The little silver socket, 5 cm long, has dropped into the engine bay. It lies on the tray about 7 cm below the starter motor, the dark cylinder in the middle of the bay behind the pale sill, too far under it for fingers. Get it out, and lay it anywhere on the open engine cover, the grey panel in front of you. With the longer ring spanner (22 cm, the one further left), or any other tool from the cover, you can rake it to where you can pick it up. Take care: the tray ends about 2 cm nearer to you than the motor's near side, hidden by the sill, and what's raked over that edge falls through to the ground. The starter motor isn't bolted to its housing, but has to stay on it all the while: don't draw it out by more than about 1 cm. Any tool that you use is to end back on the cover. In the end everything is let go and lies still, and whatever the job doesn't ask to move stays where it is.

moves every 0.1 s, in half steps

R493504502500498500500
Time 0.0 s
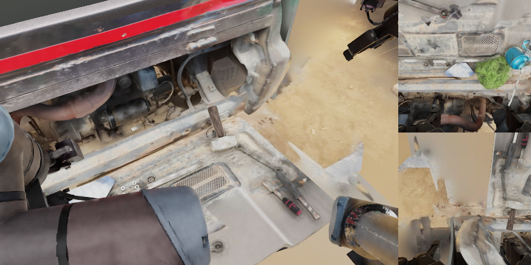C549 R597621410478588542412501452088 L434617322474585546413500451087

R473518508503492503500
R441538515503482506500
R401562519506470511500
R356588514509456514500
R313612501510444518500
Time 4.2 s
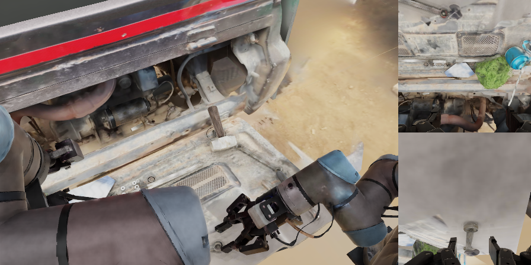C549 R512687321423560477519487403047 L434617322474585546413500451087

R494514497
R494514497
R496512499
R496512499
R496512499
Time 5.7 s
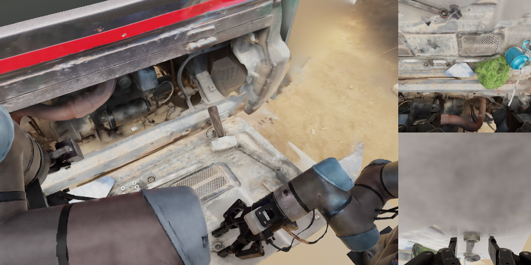C549 R511691320423560477519487403046 L434617322474585546413500451087

R497508500
R497508500
R497506500
R497504500
hold
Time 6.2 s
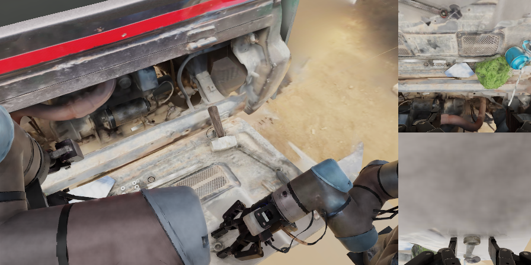C549 R510692320423560477519487403046 L434617322474585546413500451087

hold
hold
hold
hold
R501498501500500500460
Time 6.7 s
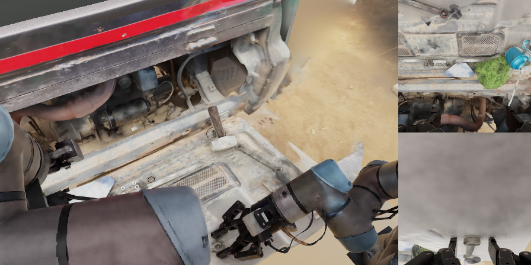C549 R510692320423560478519487403046 L434617322474585546413500451087

R501500501500500500460
R500500500500500500460
hold
R500500500500500500461
R500500500500500500476
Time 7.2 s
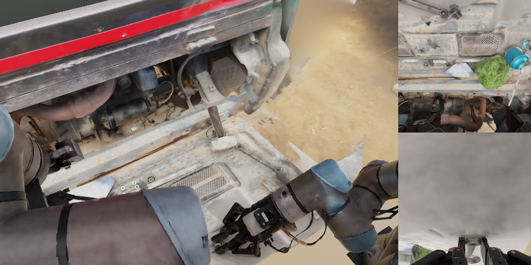C549 R510692320423560477519487403024 L434617322474585546413500451087

R500500500500500500476
R500500500500500500476
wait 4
R504486501
R507474504499500504490
R507450515496506504490
R505430527492512503490
R498436534489516500490
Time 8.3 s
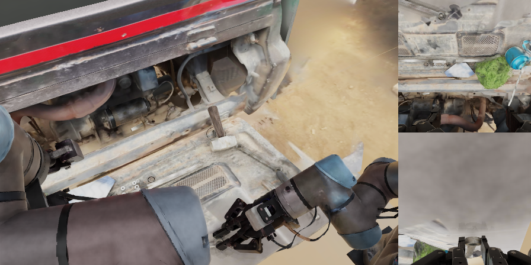C549 R511688322422559478517486402024 L434617322474585546413500451087

R491444538486520497490
R487458540483522495490
R482468541484524493490
R485476536486522492490
R482482536486522492490
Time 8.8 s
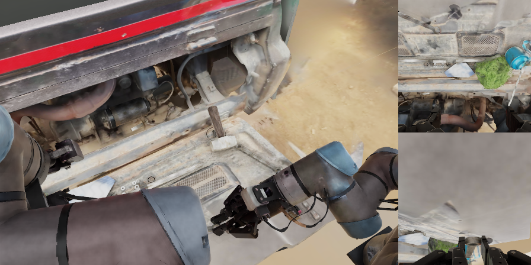C549 R509681328421559483505478403024 L434617322474585546413500451087

R479484536484522493490
R478486537484524493490
R477486539484526493490
R481488531487522496490
R479490533487522496490
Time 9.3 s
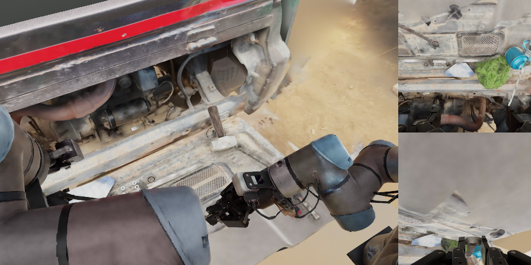C549 R506679333422561488492471405024 L434617322474585546413500451087

R478490534486522495490
R478490537484524496490
R477490539483526495490
R481492531487520496490
R482494530487520496490
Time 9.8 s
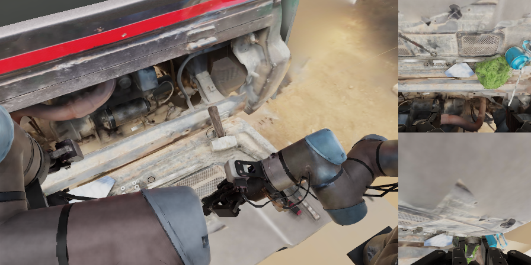C549 R503678338422562492481464408024 L434617322474585546413500451087

R482494527489520497490
R482494527489520497490
R482496527489520497490
R483496526489518497490
R483496523489518497490
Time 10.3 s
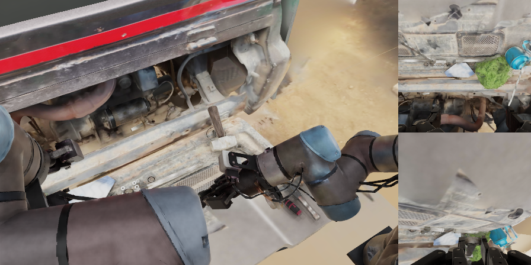C549 R501677343422563497471459414024 L434617322474585546413500451087

R488496519493512499490
R488498516493512499490
R489498514493510499490
R489498514493510499490
R489498514493510499490
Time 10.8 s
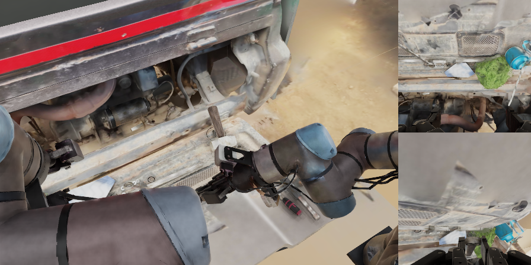C549 R499677345423564499465456417024 L434617322474585546413500451087

R490498513496510499490
R490498513496510499490
R492500511496510499490
R493500510496508499490
R492500509496508499490
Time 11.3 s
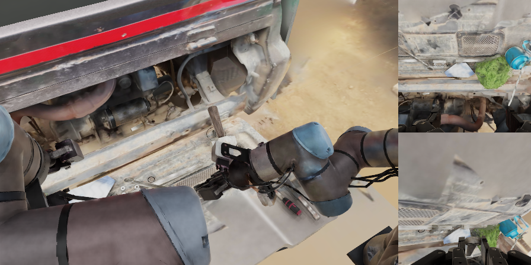C549 R498677347423564501460454420024 L434617322474585546413500451087

R493500507497506500490
R493500507497506500490
R493498507497504500490
R494498506
R494498506497504500490
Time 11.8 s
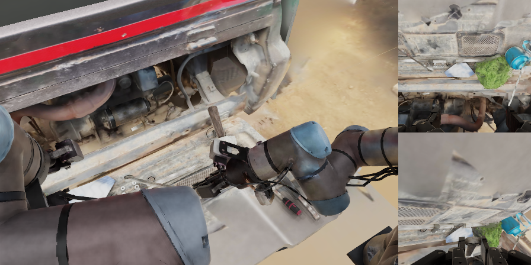C549 R497676348423564503458453422024 L434617322474585546413500451087

R496500504
R494502506496506499490
R494502506496506499490
R494500506497506500490
R494500506497506500490
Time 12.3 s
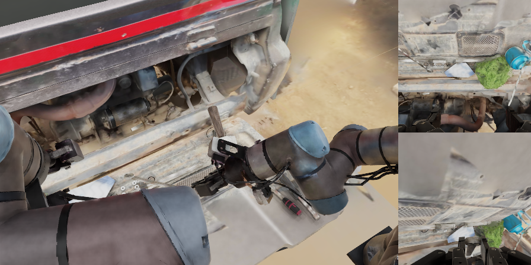C549 R496677349424565504456452424024 L434617322474585546413500451087

R494500506
R496500504
hold
hold
hold
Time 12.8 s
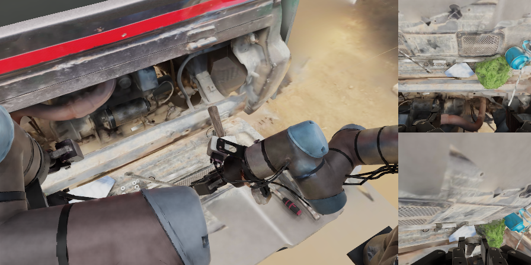C549 R496677350424565504454452425024 L434617322474585546413500451087

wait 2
R499500501497502500490
R496498507497506500490
R490498516492512500490
R483496526489518500490
R477494536484526502490
R470494546482536502490
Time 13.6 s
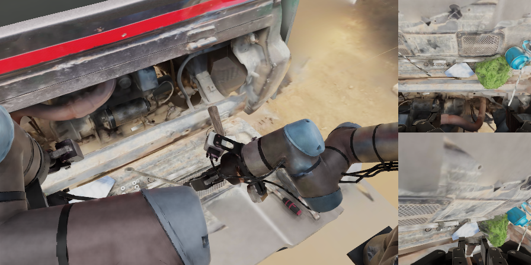C549 R494676352424565506451449430024 L434617322474585546413500451087

R461492554477544503490
R456490563473550505490
R449488570470556508490
R445488575466560512490
R441486579466564515490
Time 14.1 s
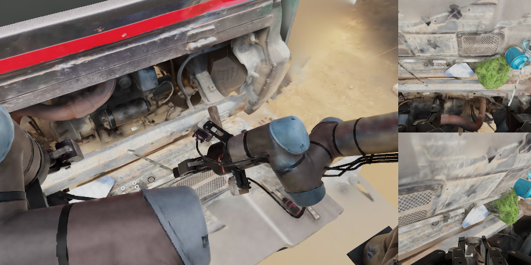C549 R487675362425564518436438455024 L434617322474585546413500451087

R439486580464566518490
R438484579462568522490
R436484578462568525490
R436484575462568528490
R439484572462568530490
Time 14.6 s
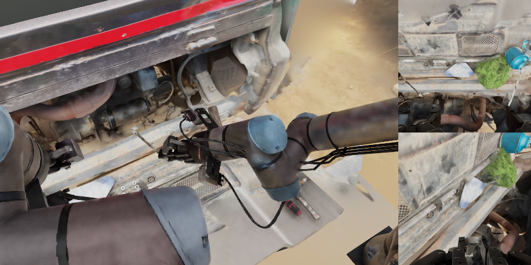C549 R478672374427561532434425492024 L434617322474585546413500451087

R440486568464564532490
R443486562465562533490
R449488556468556533490
R453488549471550533490
R460490542474544530490
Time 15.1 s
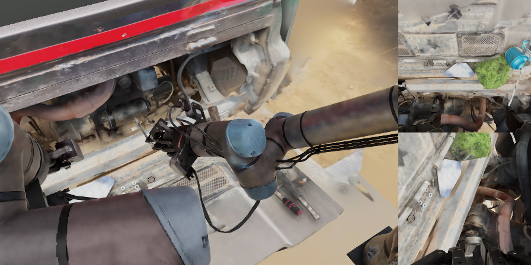C549 R469670383429555544450417524024 L434617322474585546413500451087

R467492535478538526490
R474494527482530522490
R481496520488522516490
R488496513493514510490
R493498507494508506490
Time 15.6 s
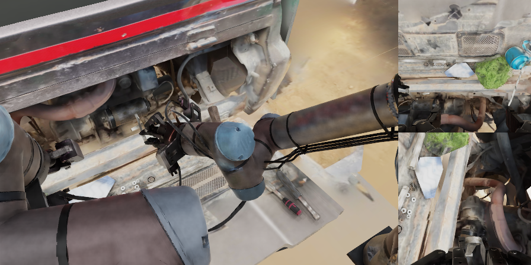C549 R465669387431552550464415538024 L434617322474585546413500451087

R496498504
hold
hold
hold
hold
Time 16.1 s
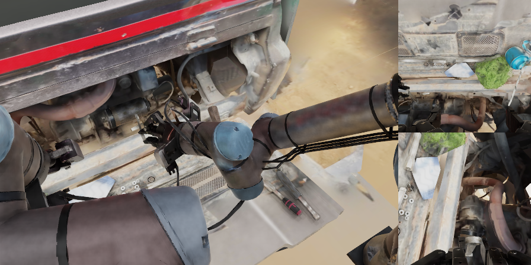C549 R465669388431552550465415540024 L434617322474585546413500451087

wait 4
R502506510497500500490
R500514520494498500490
R501520528492498500490
R499524535489498500490
R498526540489498500490
R499526541489498500490
